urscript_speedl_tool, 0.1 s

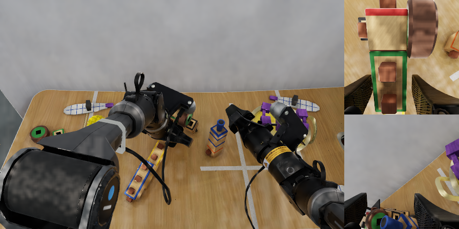R 157 499 370, -29 29 91, 64 77 -4, 60. L -16 581 376, 19 93 33, 86 1 -51, 49. Camera 661, 0 80 60, 100 0 0

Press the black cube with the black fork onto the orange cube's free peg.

speedl(in_tool([0.049, 0.016, 0.000, -0.18, 0.18, 0.25]), a=5) # right
rq_move(102) # right
speedl(in_tool([0.001, 0.002, -0.025, 0.00, 0.00, 0.00]), a=5) # left
rq_move(126) # left
